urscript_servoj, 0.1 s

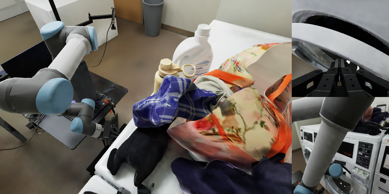R joints -240 -6 125 -198 -46 -91, 409 -103 13, 53 47 -71, 50 -85 -19, 1. Camera 788 -429 954, -33 56 -76, 86 51 0
servoj([-4.1974, -0.1010, 2.1830, -3.4494, -0.8050, -1.5896])
rq_move(251)

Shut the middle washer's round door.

servoj([-4.1665, -0.1088, 2.1606, -3.4567, -0.7979, -1.5473])
rq_move(254)
